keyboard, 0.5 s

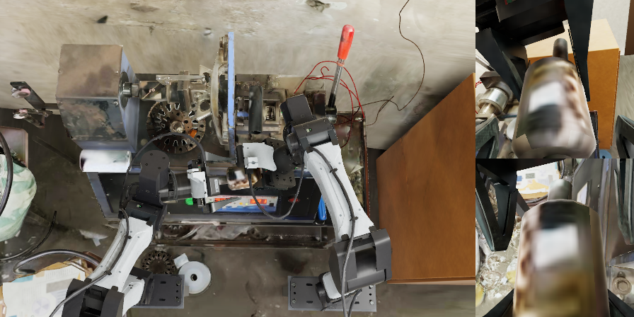R 37 1166 244, -61 77 -19, -13 14 98, 52. L -12 1158 235, 96 20 17, 14 18 -97, 83. Camera 1342, 0 97 24, 100 0 0

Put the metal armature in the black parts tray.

R> d85 f6 s8 e8 x41 L> a62 r10 s11 k4 q13 j2
